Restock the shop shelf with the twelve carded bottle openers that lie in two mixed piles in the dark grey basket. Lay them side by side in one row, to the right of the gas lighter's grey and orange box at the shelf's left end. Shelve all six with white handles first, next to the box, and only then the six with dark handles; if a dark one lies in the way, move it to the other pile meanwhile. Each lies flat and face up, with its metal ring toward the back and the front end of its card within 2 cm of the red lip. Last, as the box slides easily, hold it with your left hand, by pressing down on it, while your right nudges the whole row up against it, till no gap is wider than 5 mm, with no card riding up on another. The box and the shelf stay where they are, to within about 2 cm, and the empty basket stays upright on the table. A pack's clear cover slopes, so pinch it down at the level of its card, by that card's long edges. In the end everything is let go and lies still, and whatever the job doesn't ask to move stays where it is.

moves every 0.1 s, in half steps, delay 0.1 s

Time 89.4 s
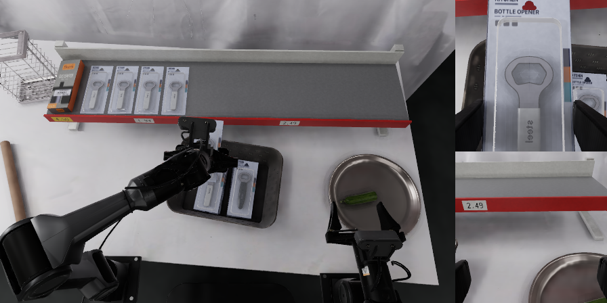C566 R572674293501520598600500499099 L484672326506587548599500488068

L495496565500496500500
L496498581500494500500
L499496558
L503498560502498496500
L504500570502498496500
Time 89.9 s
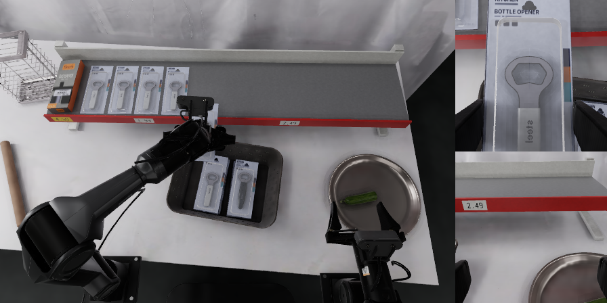C566 R572674293501520598600500499099 L482673338501588547600502493068

L502502578502496496500
L503500562
L504502550
L505502544
L505502542504502496500
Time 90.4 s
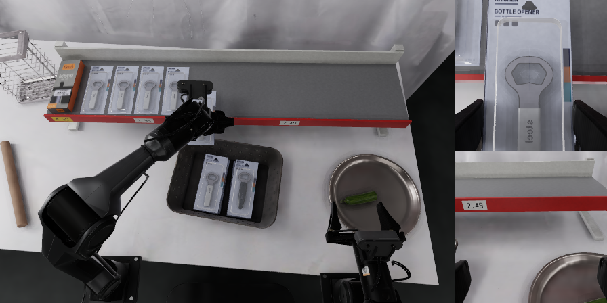C566 R572674293501520598600500499099 L481677351499588547600503497068

L505500538504500496500
L505496532504500496500
L506494528504502494500
L506492524504502494500
L508492523504502496500
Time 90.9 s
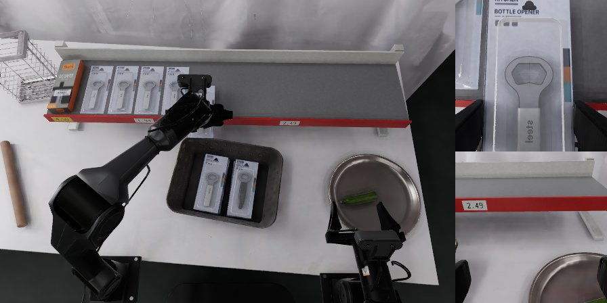C566 R572674293501520598600500499099 L481679357499588547600502498068

L508492521
L506492522
L505490516
L507488511504502496500
L509486507504502496500
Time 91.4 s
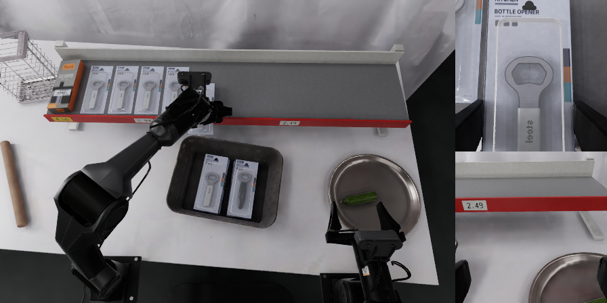C566 R572674293501520598600500499099 L480681360499588547600503498068

L509484507504502496500
L509484507504502496500
L508484505504502496500
L506488504
L504492504
L502494502
